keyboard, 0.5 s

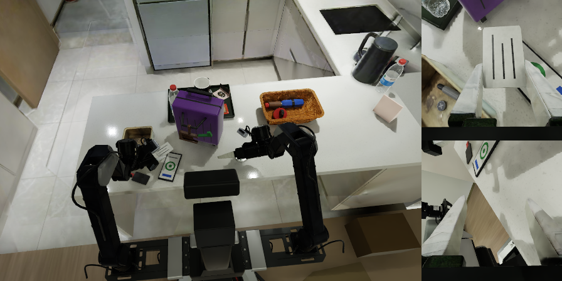R 40 932 529, -92 40 3, 36 80 48, 66. L -247 914 539, 52 57 63, 63 24 -74, 45. Camera 1018, -2 83 55, 100 2 0

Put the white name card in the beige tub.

L> a107 f10 w58 k13 q27 j8 x45
